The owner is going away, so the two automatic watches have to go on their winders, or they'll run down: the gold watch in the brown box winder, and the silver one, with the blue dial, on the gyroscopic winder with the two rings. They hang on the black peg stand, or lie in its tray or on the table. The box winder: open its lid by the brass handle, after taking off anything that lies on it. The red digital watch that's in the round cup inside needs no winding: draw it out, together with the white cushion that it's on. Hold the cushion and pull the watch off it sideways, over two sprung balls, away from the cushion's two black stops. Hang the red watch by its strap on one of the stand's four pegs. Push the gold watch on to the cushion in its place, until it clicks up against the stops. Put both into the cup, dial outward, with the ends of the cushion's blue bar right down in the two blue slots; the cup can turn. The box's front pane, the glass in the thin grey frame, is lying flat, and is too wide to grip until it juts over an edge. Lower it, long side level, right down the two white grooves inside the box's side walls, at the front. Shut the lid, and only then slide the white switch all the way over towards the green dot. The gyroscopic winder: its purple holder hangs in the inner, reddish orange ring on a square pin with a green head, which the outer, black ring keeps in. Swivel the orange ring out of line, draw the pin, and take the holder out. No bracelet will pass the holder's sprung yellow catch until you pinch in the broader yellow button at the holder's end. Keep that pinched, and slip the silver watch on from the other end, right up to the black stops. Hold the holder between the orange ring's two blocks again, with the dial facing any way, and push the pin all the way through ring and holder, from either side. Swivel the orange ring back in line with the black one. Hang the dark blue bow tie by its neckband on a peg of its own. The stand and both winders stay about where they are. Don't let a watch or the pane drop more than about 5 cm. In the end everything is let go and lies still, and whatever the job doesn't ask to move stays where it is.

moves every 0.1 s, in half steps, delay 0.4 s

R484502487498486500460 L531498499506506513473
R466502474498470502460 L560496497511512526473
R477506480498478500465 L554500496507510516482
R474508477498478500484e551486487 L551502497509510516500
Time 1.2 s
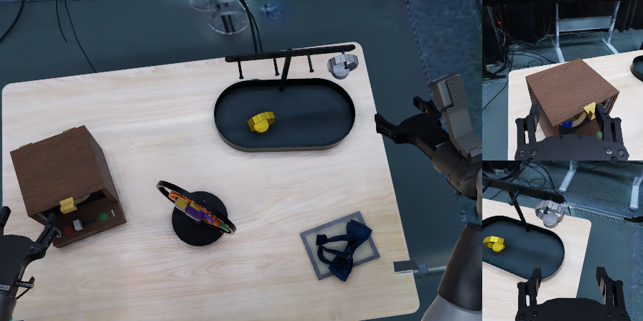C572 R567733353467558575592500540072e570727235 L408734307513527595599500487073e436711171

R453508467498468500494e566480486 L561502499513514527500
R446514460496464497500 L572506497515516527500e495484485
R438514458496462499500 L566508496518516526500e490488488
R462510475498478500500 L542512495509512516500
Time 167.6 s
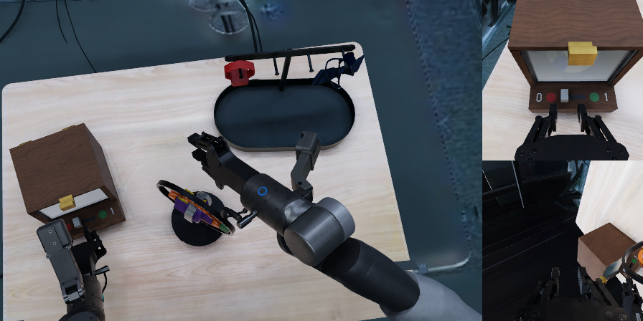C572 R478710328435546560516586451025e581721254 L421762303471563572593501536027e394701191

hold
hold
L496510513500502500500
L492520523
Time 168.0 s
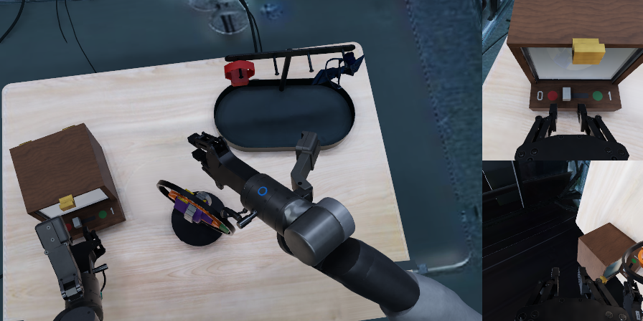C572 R478710328435546560516586451025e581721254 L420764303471565570593501537027e395702192

L491524527
L493524527
L504516521
L514508515
L521504510
L523502510
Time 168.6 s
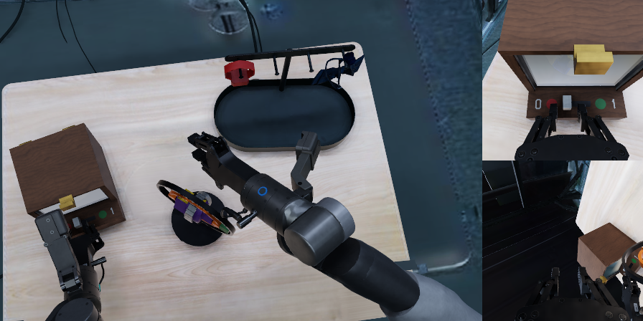C572 R478710328435546560516586451025e581721254 L418767307472565571593501536027e396704194

L525502509
L521502508
L517502505
L515502505
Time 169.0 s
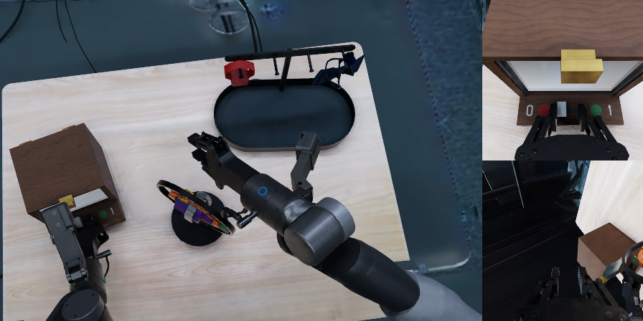C572 R478710328435546560516586451025e581721254 L420769310471565571593502536027e398707196

L517502505
L517502505
L514502503
L506502501
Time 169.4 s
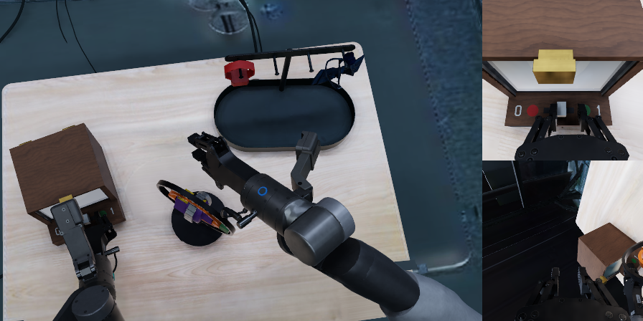C572 R478710328435546560516586451025e581721254 L424769311471565571593501536027e400710198

L504502501
L504502499
L504502499
L504502499
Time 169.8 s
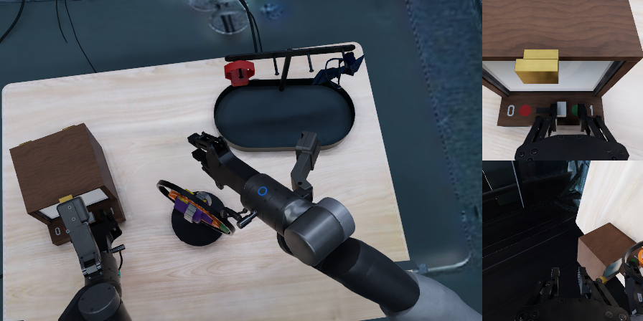C572 R478710328435546560516586451025e581721254 L426769312471565571593501536027e402711198

L504502499
L504502499
L504500499
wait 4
R525500511 L500490488
R545500520 L498482475
R539498519 L496484479
R526498513 L496486477
R519500508 L497486473
R521500508 L499488471
R515500507 L498490475
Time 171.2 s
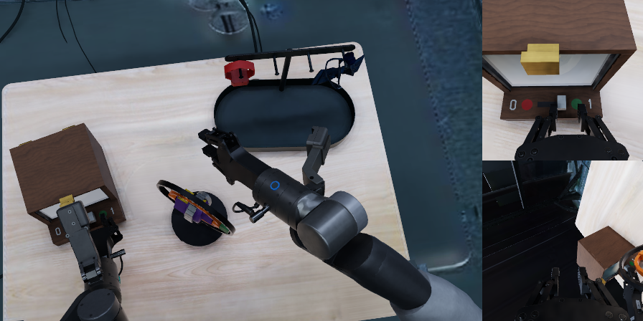C572 R483710331435546560516586451025e584720253 L427767309473565571593501536027e401710197

R511498506 L497490481
R509500504 L497492485
R509502504 L496492489e508496481
R508502503e494506489 L496494489e509498481
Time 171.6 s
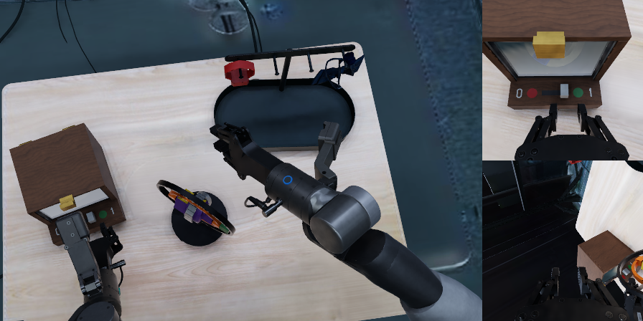C572 R487710332435546560516586451025e587719252 L428765305473565571593501536027e399707194

R508500503e492508488 L498494487
R508502503 L496494489
R508502503 L495494493
R504502501 L492496497
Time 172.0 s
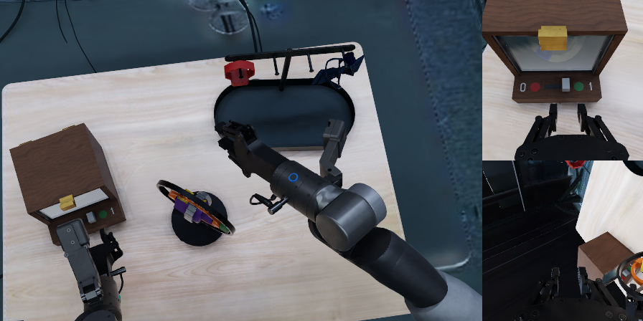C572 R489710333435546560516586451025e588719251 L428763301472565571593501536027e399706191

L492498499
L492498501
L494498501
L494498501
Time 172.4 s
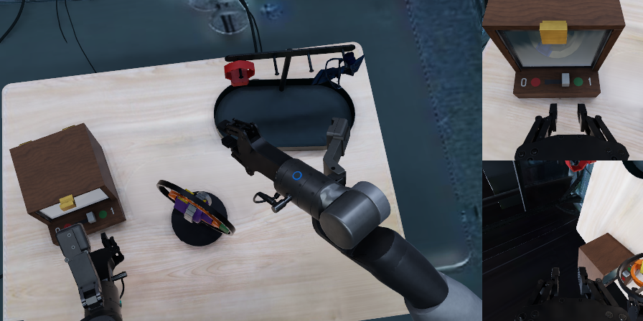C572 R490709334435546560516586451025e588720250 L429763299473565571593501536027e400705189

L494498501
L494498501
L494498501
L494498501
L496498501
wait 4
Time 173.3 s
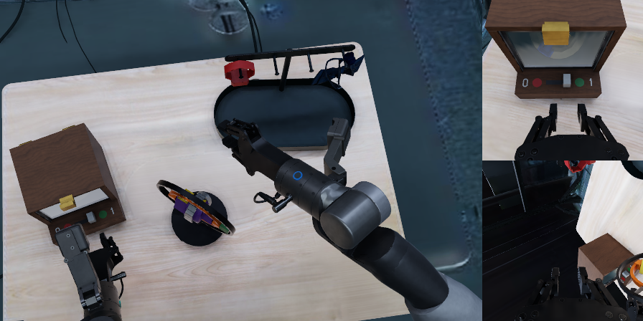C572 R490710334435546560516586451025e588720250 L429762299472565571593501536027e400705189

hold
hold
hold
hold
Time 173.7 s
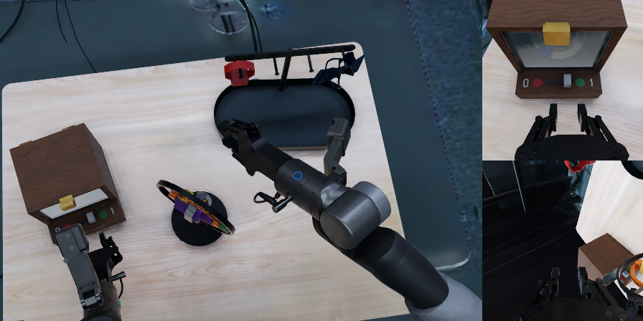C572 R490710334435546560516586451025e588720250 L428762299472565571593501536027e400705189

hold
hold
hold
hold
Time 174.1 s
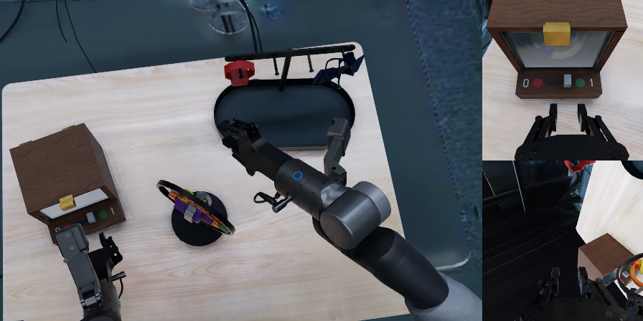C572 R490710334435546560516586451025e588720250 L428762299472565571593501536027e400705189

hold
hold
hold
hold
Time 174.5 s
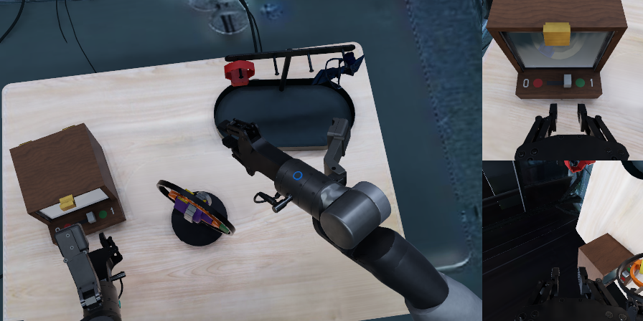C572 R490710334435546560516586451025e588720250 L428762299472565571593501536027e400705189

done
